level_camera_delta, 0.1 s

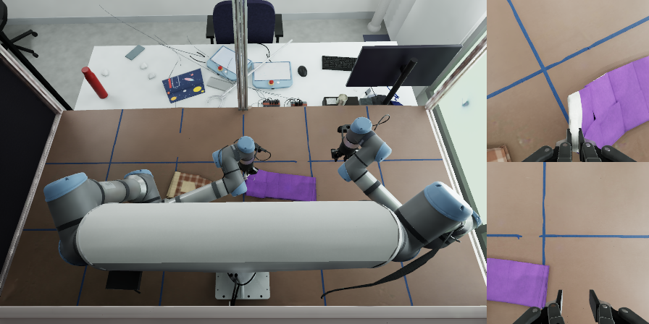R 469 1324 664, 0 100 0, 100 0 0, 43. L -10 1421 636, 0 100 0, 90 0 -44, 12. Camera 1544, -2 90 44, 100 2 0

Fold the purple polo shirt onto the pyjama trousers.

R500500500500500500501 L460445459500494500488
